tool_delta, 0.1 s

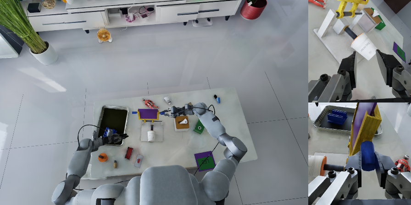R 56 1249 481, -88 47 9, 4 -11 99, 20. L -223 1302 317, 88 37 30, 48 -66 -58, 27. Camera 1474, -1 91 42, 100 1 0

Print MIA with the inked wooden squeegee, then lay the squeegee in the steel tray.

R504469501493500484497 L500500500500500500499
